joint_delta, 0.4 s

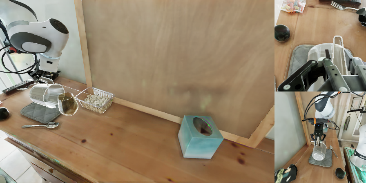R joints 2 -13 -2 -142 42 114 59, 405 144 159, -11 62 -78, 99 17 -1, 29. Camera 75 -563 524, 75 33 -57, 44 -90 5

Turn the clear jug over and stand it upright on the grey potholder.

R499500500501500499500471
